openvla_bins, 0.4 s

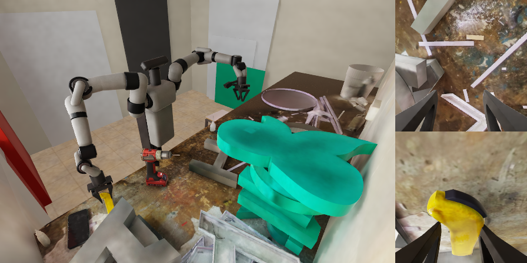R -424 313 894, 20 94 29, 83 -32 46, 39. L 267 -202 1194, 3 94 34, -28 -32 91, 49. Camera 804, 0 -83 -56

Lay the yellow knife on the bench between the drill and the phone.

126 134 131 128 128 128 0 128 128 128 128 128 128 143
